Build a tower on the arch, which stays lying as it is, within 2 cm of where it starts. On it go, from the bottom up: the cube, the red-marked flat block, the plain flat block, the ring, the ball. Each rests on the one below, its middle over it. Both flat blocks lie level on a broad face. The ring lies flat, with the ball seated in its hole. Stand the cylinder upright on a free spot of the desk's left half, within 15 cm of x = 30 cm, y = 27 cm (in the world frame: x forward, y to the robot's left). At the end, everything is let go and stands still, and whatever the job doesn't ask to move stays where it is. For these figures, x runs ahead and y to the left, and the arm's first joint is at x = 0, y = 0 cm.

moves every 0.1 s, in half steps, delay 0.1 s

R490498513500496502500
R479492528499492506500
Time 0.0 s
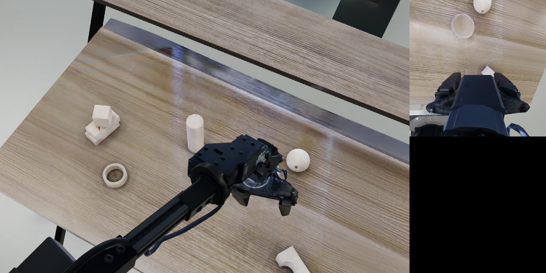C562 R525669309523597499407523530056

R469488545499488506500
R455488557499486510500
R450490563499484512500
R450490563499484510500
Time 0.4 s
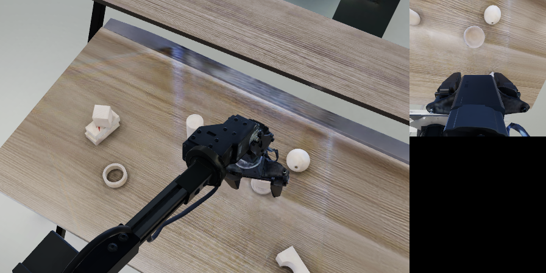C562 R520667318519598501404518523056

R448492562499484510500
R446494562497484512500
R447494560497484512500
R447496560499484510500
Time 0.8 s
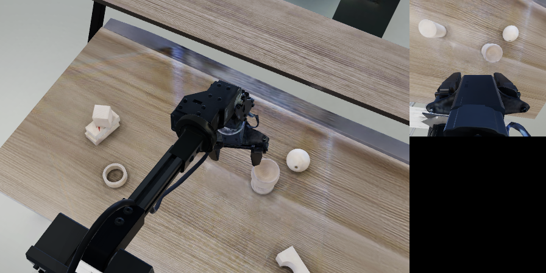C562 R512665330513599502402512515056

R447498560499486510500
R447500558497486512500
R447502558497484510500
R447508556497484510500
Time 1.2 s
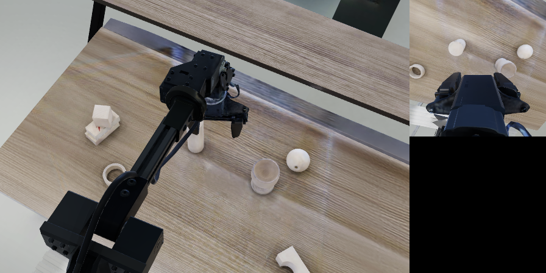C562 R505665341507600502401507508056

R462506536497490508500
R469514526497492506500
R469520526499490508500
R469522526499490508500
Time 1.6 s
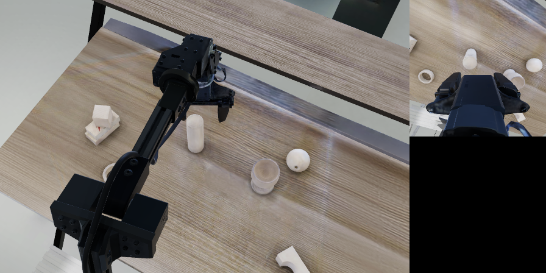C562 R500668347502600501400502503056

R478512517500492504500
R485512508
R487514507
R487516507
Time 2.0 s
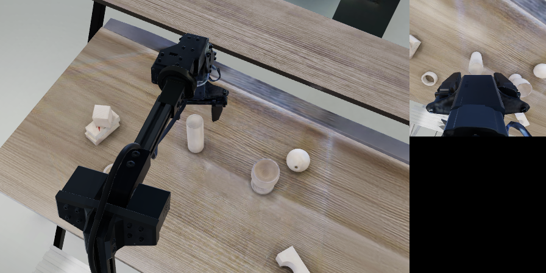C562 R498671349501600500400501502056

R487516507
R487514505
R487514505
R487516505
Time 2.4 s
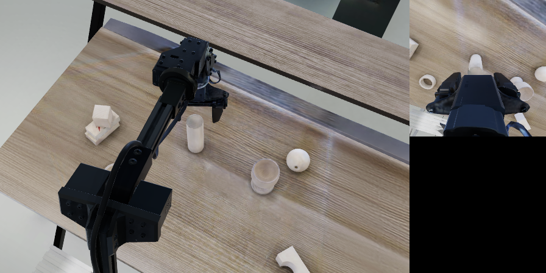C562 R498674349501600500400501502056

R487510505
R488504503
R487500505
R487500505
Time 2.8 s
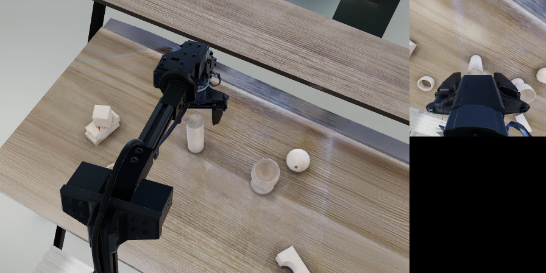C562 R498675349501600500400501502056

R488500503
R488498503
R492500503
R496500502
hold
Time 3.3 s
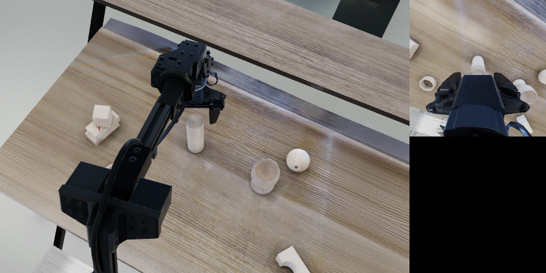C562 R497675350500600500400500501056

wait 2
R500514500
R500524502
R500528500
R500526500
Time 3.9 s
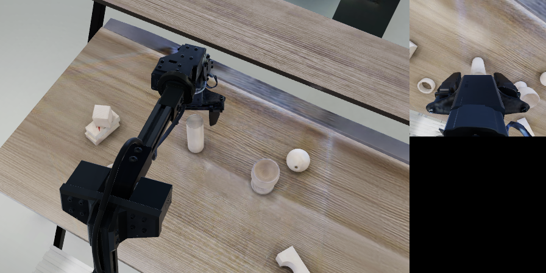C562 R497679350500600501400500501056

R498522500
R498518500
R500516500
R500516500
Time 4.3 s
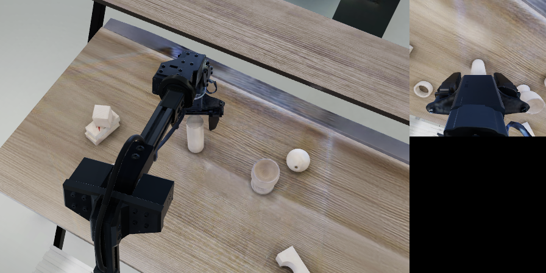C562 R497682350500600501400500501056

R500516500
R500510500
R500506500500500500464
R500502500500500500464
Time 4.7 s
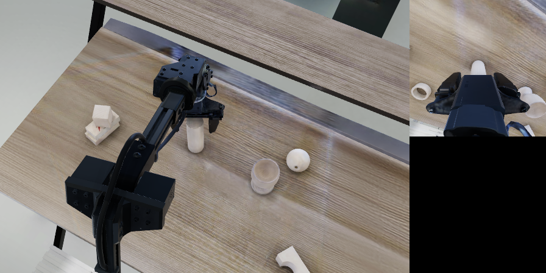C562 R497684350500600501400500501042

R500502500500500500478
R500502498500500500491
R500500500500500500491
R500502500500500500491
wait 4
R501478506504500498490
R505456513508500497490
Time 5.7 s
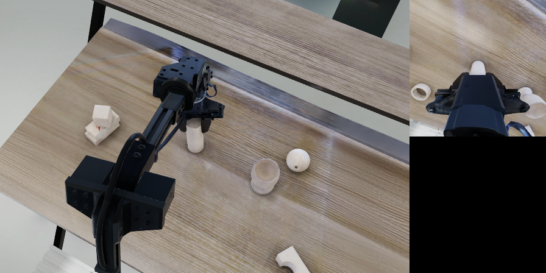C562 R497684350500600501400500501030

R503450510508500497490
R501450506
R484450512500496500490
R469452524498492500490
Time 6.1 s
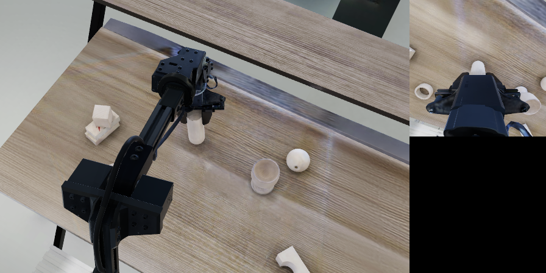C562 R497677353501600504400501500030

R454464535500490500490
R445478536498486500490
R443490536496488500490
R443496538496488500490
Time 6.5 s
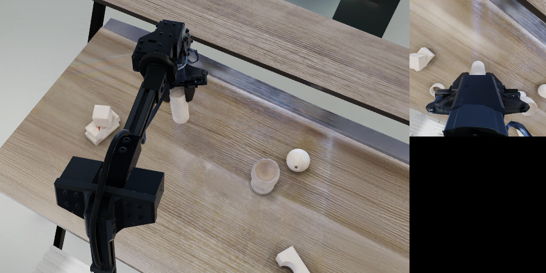C562 R488671360501600505400501491030

R443502536496488500490
R448506534496488500490
R467504520496492500490
R474512515496494500490
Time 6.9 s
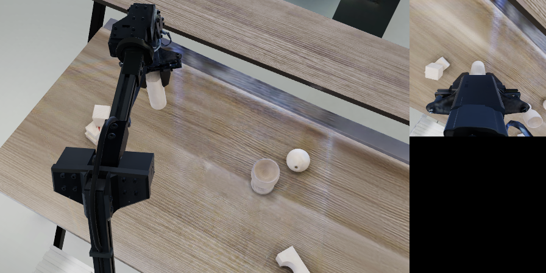C562 R478672367500600504402501483030

R478518514496494500490
R478520514496494500490
R485512508
R494510503
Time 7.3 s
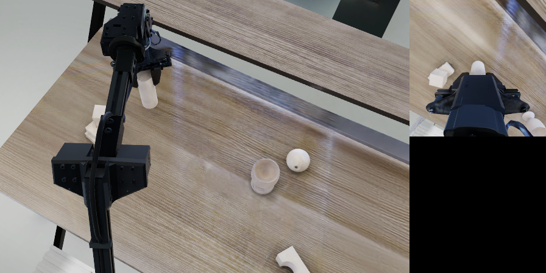C562 R474677370500600503402501479030

R498512500
R502512502
R502512500
R502514500
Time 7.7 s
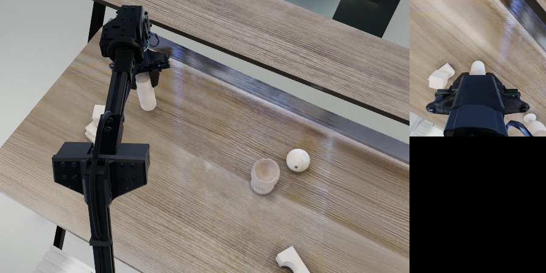C562 R474679370500600501402500479030

R500512502
R500512502
R502506502
hold
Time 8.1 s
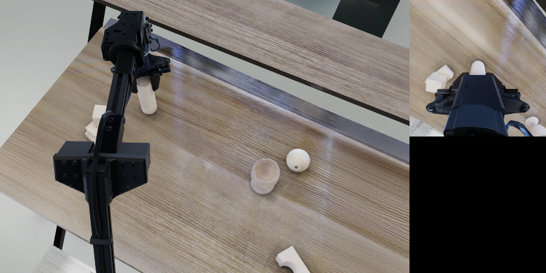C562 R474682370500600501402500479030

R502496502
R502494502
R502496500
hold
R500496502
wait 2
R500506498
R498512498
R498514500
R498514500
